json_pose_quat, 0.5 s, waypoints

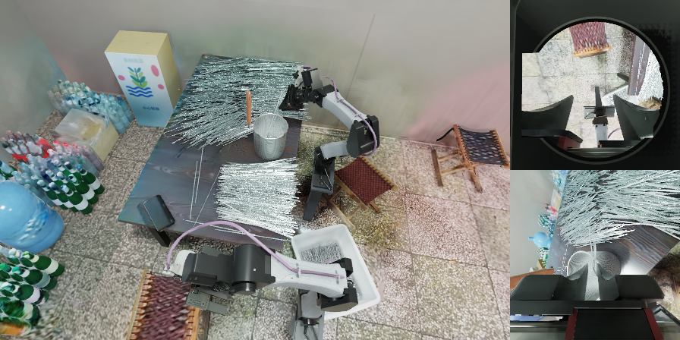R 230 -473 695, 73 -35 -58, -68 -44 -58, 19. L 281 348 805, 49 -2 -87, -1 -100 2, 87. Camera 148 500 1594, 12 -56 -82, -98 -21 0
{"right": {"position": [0.230, -0.473, 0.695], "rotation": [0.079, -0.721, 0.522, -0.450], "gripper": 0.019}, "left": {"position": [0.281, 0.348, 0.805], "rotation": [0.011, 0.968, -0.002, 0.252], "gripper": 0.087}}

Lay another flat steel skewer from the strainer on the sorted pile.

{"right": {"position": [0.238, -0.488, 0.684], "rotation": [0.075, -0.720, 0.521, -0.452], "gripper": 0.020}, "left": {"position": [0.281, 0.348, 0.806]}}
